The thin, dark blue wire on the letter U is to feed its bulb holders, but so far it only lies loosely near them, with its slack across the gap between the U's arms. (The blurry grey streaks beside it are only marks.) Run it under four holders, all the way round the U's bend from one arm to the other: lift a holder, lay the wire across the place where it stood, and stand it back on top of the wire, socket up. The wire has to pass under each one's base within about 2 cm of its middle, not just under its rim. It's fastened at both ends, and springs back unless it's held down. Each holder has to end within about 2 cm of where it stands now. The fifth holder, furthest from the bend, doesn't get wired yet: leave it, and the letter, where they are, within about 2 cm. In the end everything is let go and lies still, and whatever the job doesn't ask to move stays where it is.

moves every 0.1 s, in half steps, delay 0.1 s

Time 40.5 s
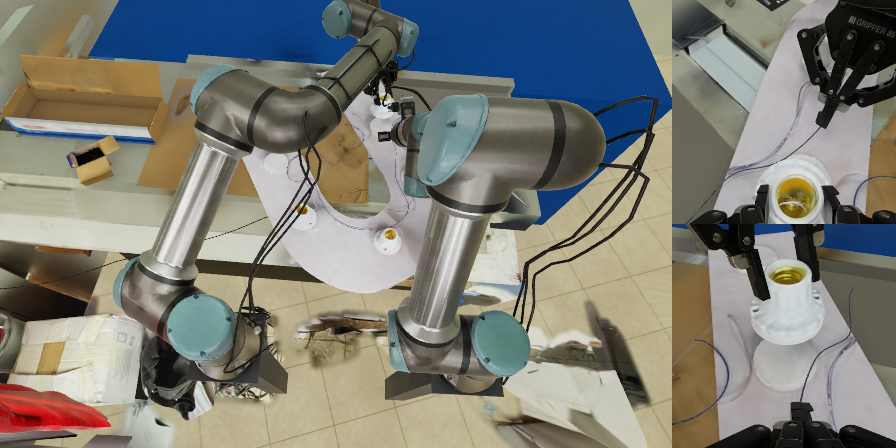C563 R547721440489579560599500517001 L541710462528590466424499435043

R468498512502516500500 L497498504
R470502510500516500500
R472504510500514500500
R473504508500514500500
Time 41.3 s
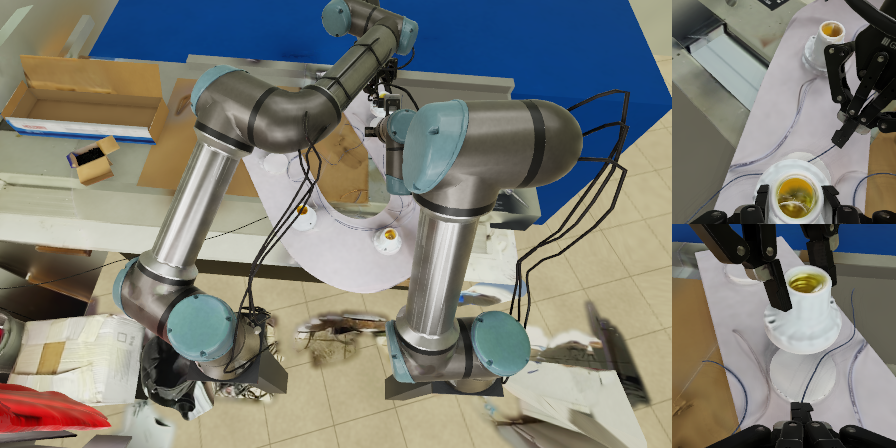C563 R540722443497579561600500504001 L541709463528590466424499435043

R489508505500508500500
R492510503500508500500
R492512503500506500500
R494510503500506500500
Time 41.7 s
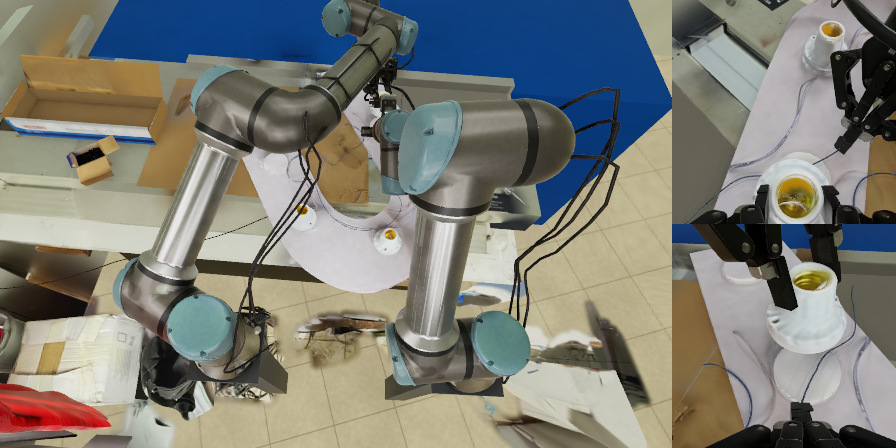C563 R539723443500579561600500500001 L541709463528590466424499435043

R494510503
R496510503500506500500
R496508501
R496508501
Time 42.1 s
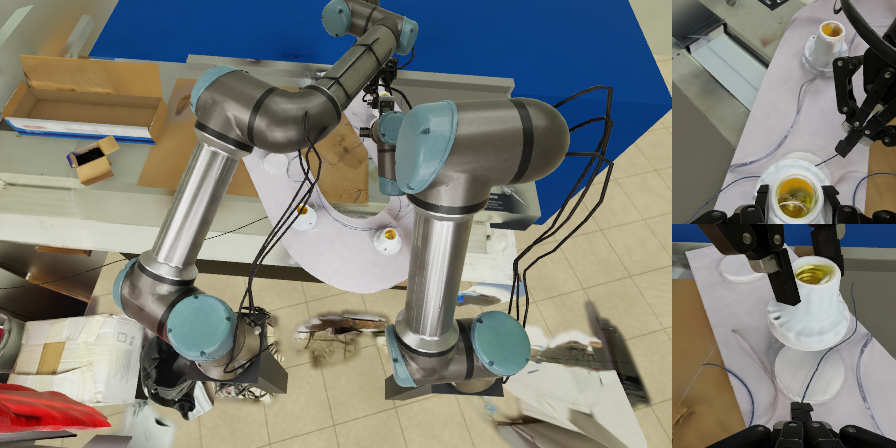C563 R538724443501579561600500498001 L541709463528590466424499435043

R496506501500504500500
R496506501
R496506501500504500500
R496506501
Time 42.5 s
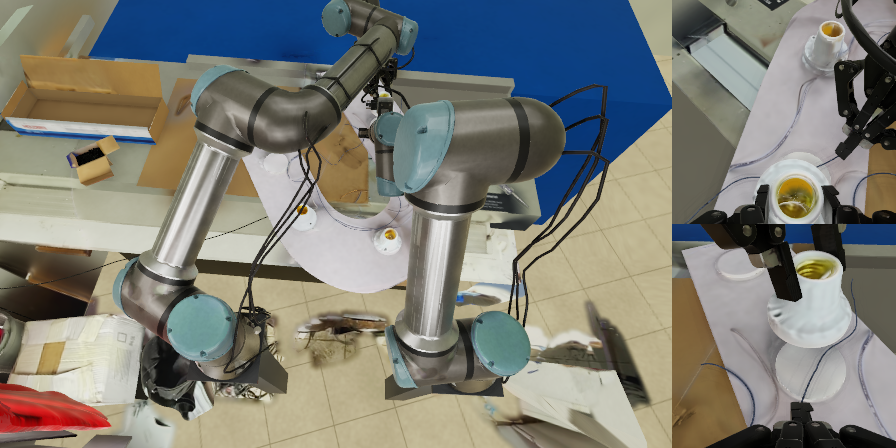C563 R538725443502579561600500496001 L541709463528590466424499435043

R496506501500504500500
R496506501500504500500
R496506503500506500500
R496506503
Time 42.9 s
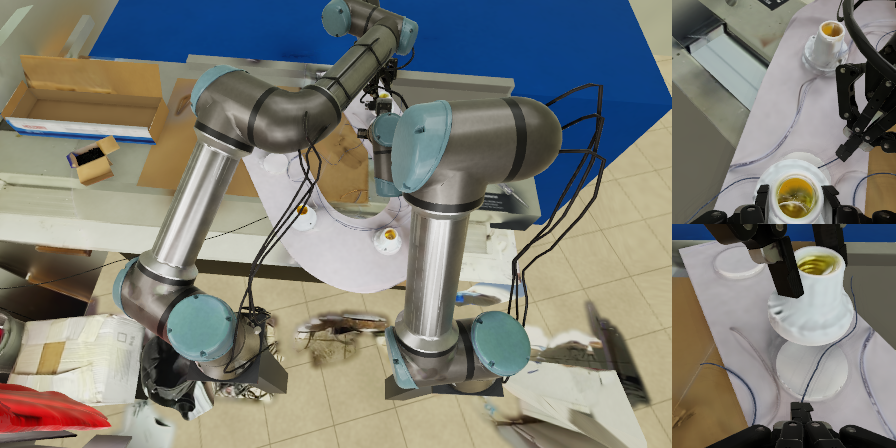C563 R537726444503579561600500495001 L541709463528590466424499435043

R498504502
R498504502
hold
hold
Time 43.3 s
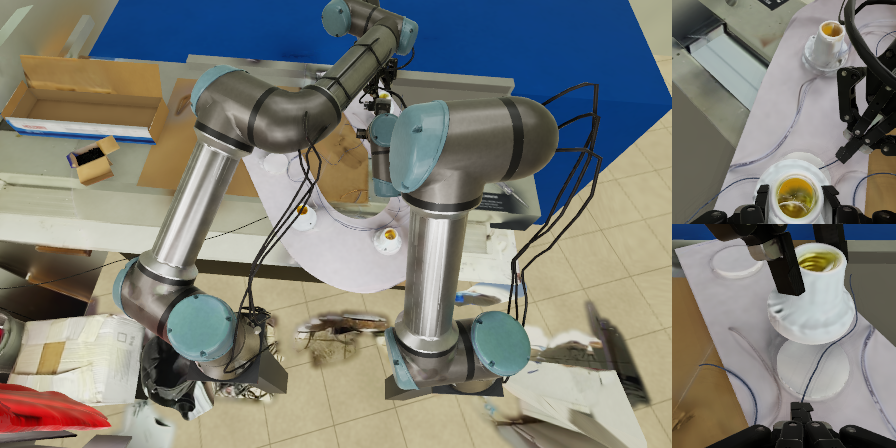C563 R537727444504579561600500493001 L541709463528590466424499435043

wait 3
L503508492
R498500502 L504516486
L504522482
R498500502 L507522481
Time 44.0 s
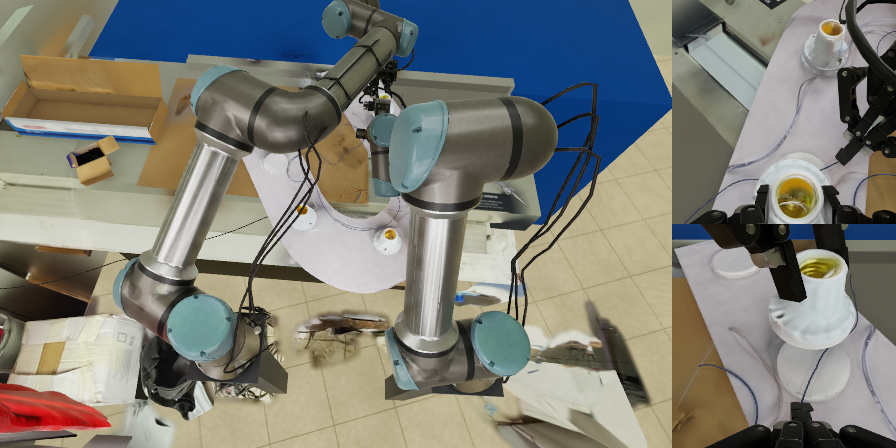C563 R537727444504579561600500493001 L541711462528590466424499435043

R498502502 L505522478
R498502502 L507522481
R498502502 L505520480
R498502502 L504518482
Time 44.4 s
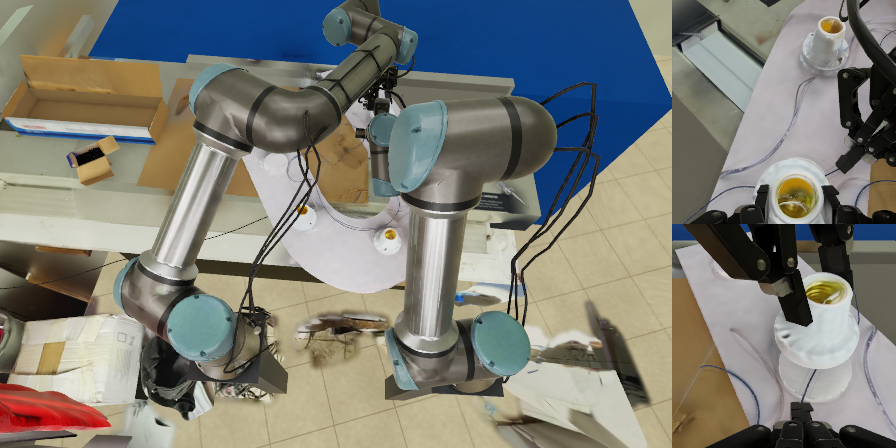C563 R536727444504579561600500493001 L541714460528590466424499435043

R498502502 L504514484
L504512486
R498500502 L504510488
L503510490
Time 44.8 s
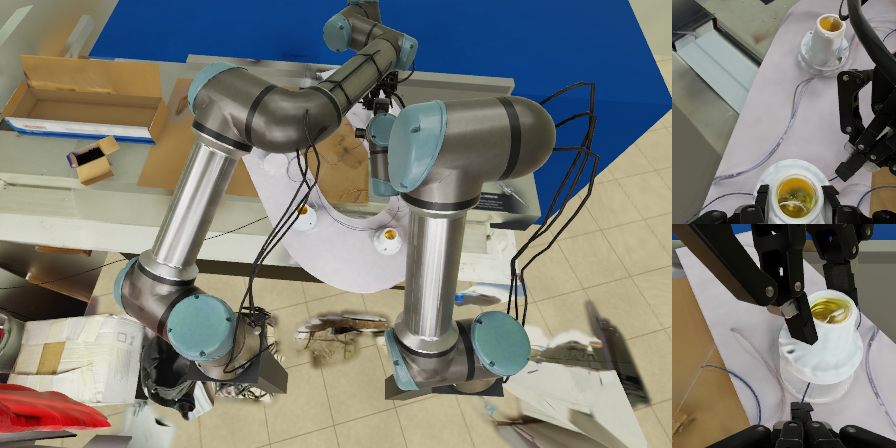C563 R536727445504579561600500493001 L542716458528590466424499435043

L503510490
L503508492
L503504494
L503504496
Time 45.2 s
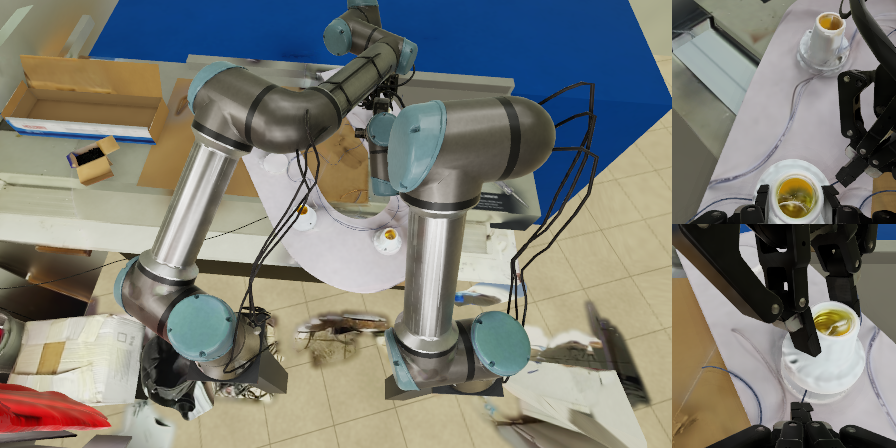C563 R536727445504579561600500493001 L542718457528590466424499435043

L500504498
L500504498
L500504500
L500504500
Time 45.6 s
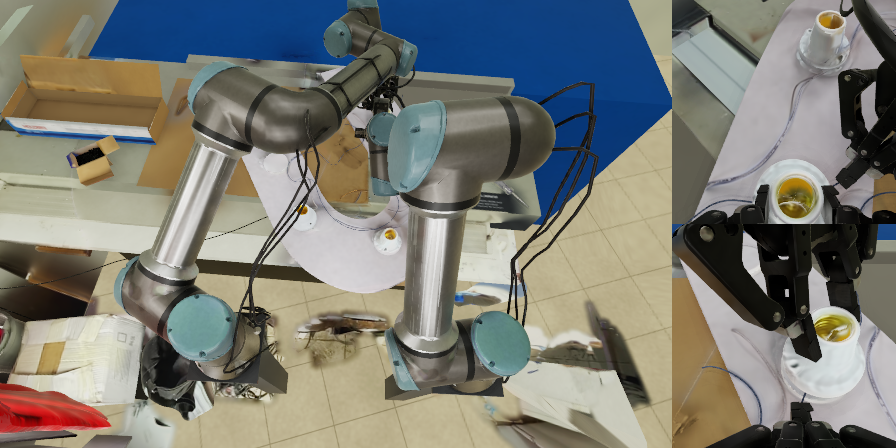C563 R536727445504579561600500493001 L542719456528590466424499435043

L500504500
L500506500
L500508500
L500508500
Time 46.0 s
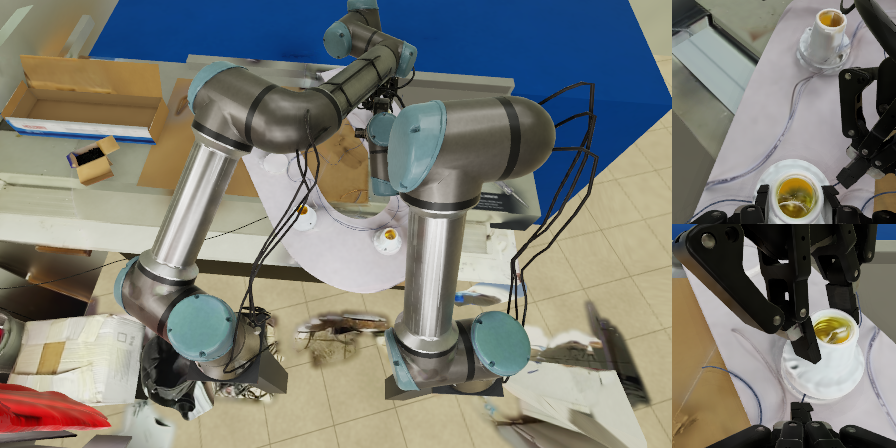C563 R536727445504579561600500493001 L542719456528590466424499435043

L500508500
L500510500
L500510500
L500510500
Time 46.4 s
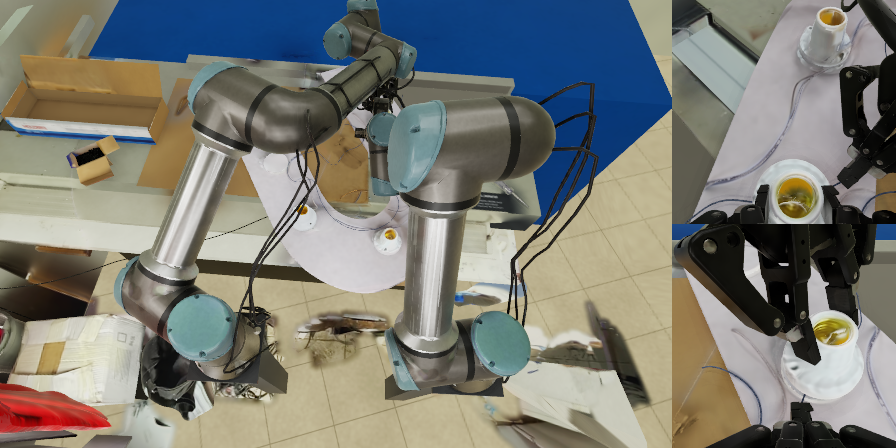C563 R536727445504579561600500493001 L542720456528590466424500435043

L500508500
L500506500
L500504500
hold
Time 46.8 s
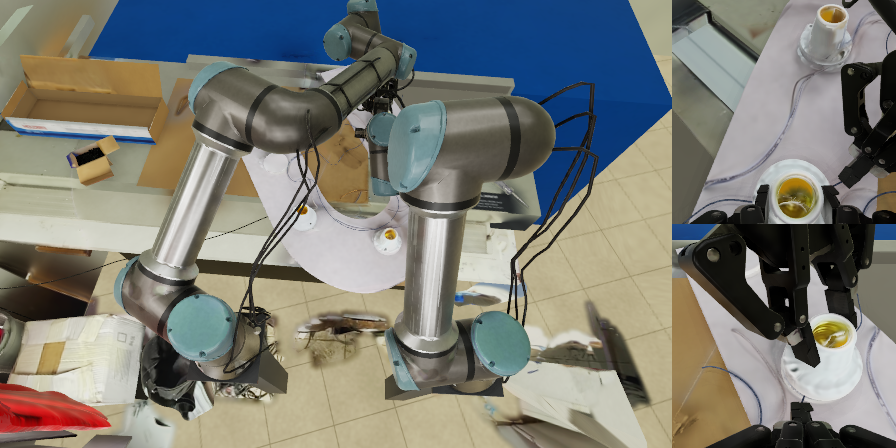C563 R536727445504579561600500493001 L542721456528590466424500435043

hold
hold
hold
hold
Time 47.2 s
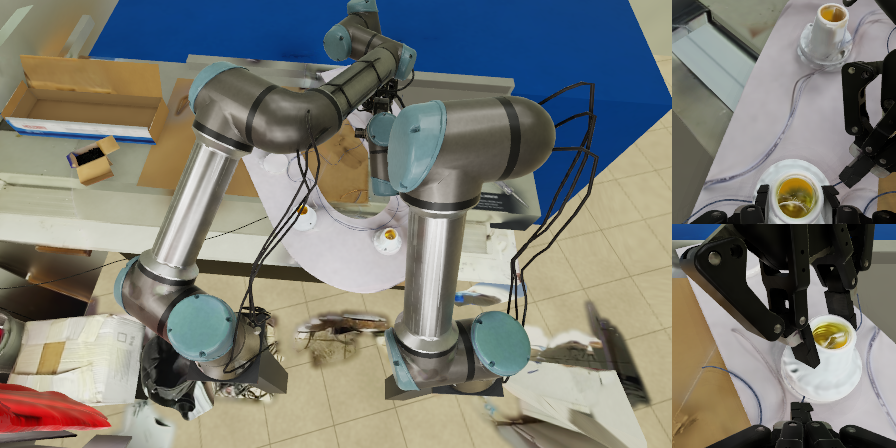C563 R536727445504579561600500493001 L542721456528590466424499435043

hold
hold
hold
hold
L500500500502502500523
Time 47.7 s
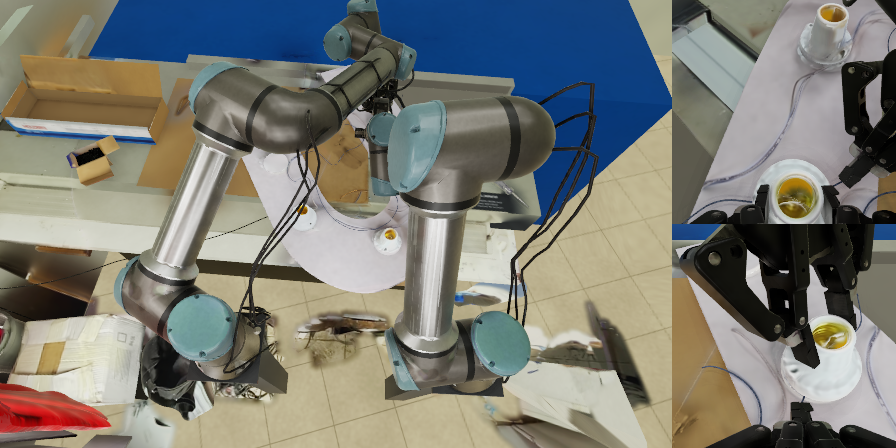C563 R536727445504579561600500493001 L542721456528590466424499435043

L500498500502502500523
L500498500502500500523
L500498500500500500523
R498500500500500500518 L500494500500500500523
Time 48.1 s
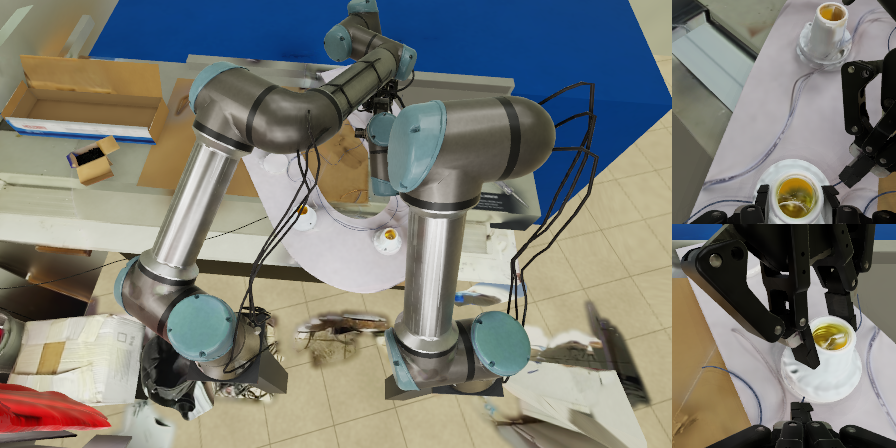C563 R536727445504579561600500493001 L542721456528590466423499436050

R498498500500500500518 L500490500500500498509
R499460490500500500518 L495454505
R498422482500500500518 L492420511
R500418472500500500506 L493420507
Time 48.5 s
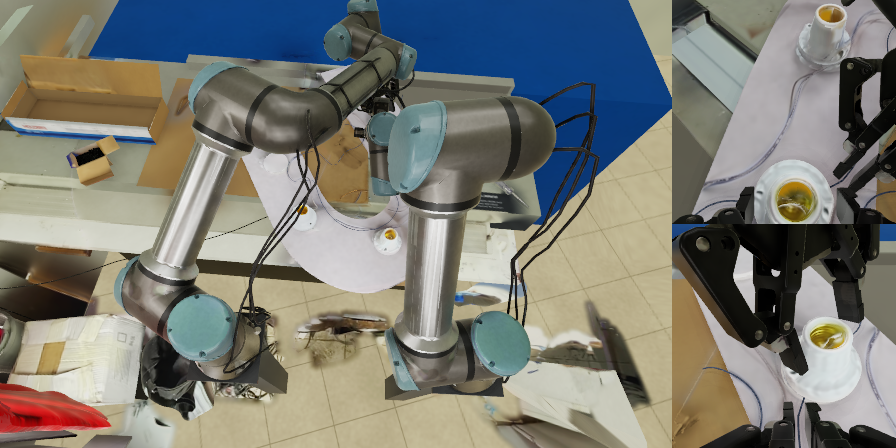C563 R536726444504579561600500493015 L542720456528590466423500436066

R503426466 L496432503500502500500
R505442464 L500452498500504500500
R507454465498500500500 L503466492
R509462465 L505476491500506500500
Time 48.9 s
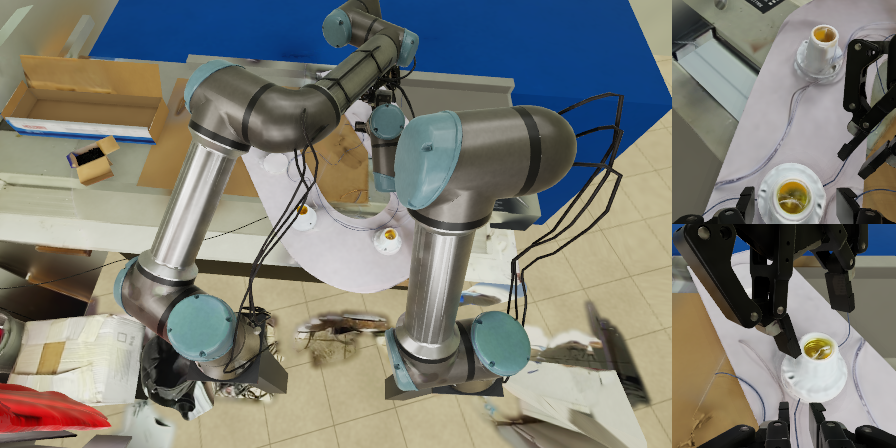C563 R536716441504579561600500493019 L542711457528590466423500436066

R509464465 L506478489500506500500
R508472471 L505484491
R508474469496500499500 L505484491500506500500
R508474469 L505486491
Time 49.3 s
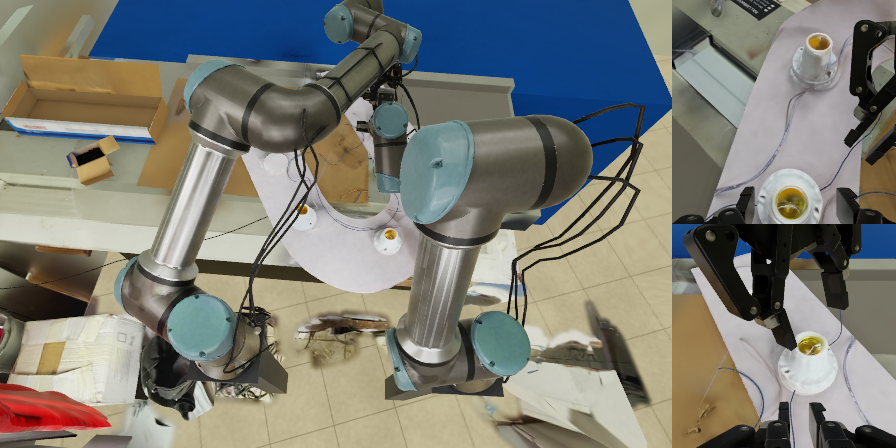C563 R537712437504579561600500493019 L542709456527590466422500438066

R508474467 L505486491500506500500
R511472465 L508484489500506500500
R511470463 L508484489500506500500
R511470461496500499500 L508484489498506500500
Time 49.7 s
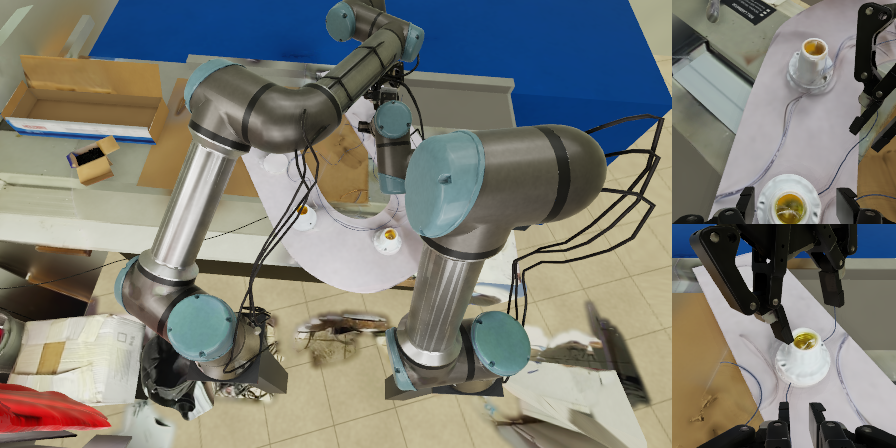C563 R538709433504580560600500493019 L543707454526590465420500440066

R511474465 L506486489
R509474465 L506486489500506500500
R509476465 L508486489
R511474463498498502500 L508486487500506498500
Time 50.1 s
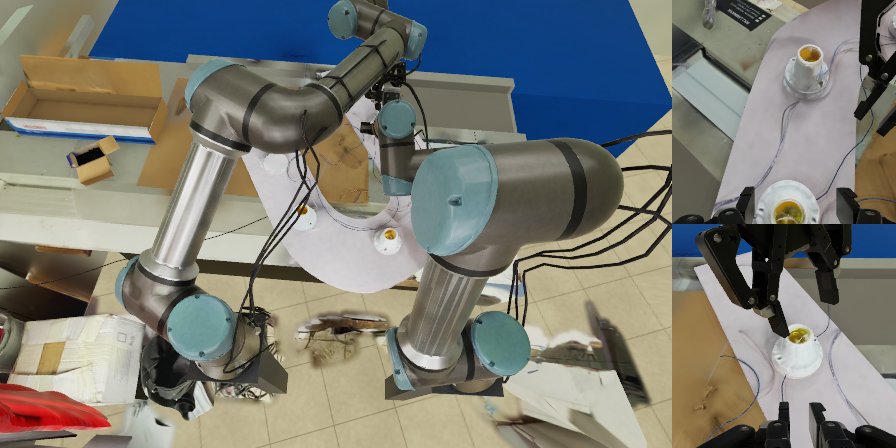C563 R539705429505581559600500493019 L543706453525590464419500442066

R511474463 L508486487500506498500
R511474461496498501500 L506486487498506500500
R511474461 L506488487498506500500
R511474461 L508488487
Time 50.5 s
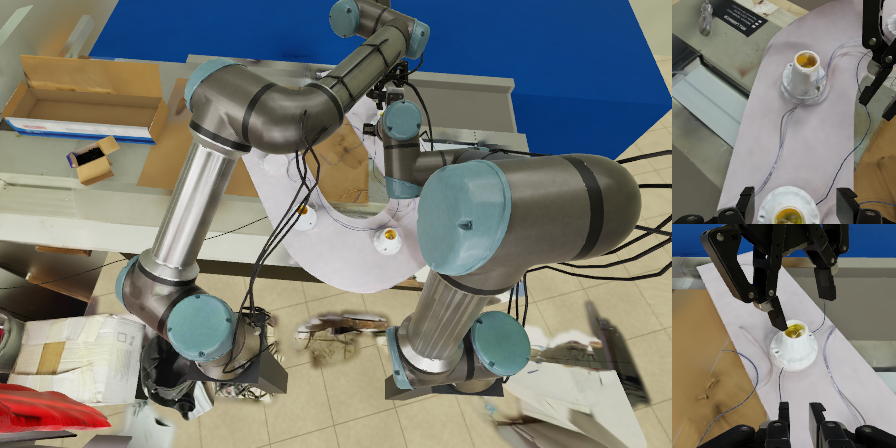C563 R540702425504581558600500493019 L544704451525590464417500444066

R511482459 L511490481500506500500
R512492457 L516494474
R512500455 L518498468500506500500
R512506453 L519502462500506500500
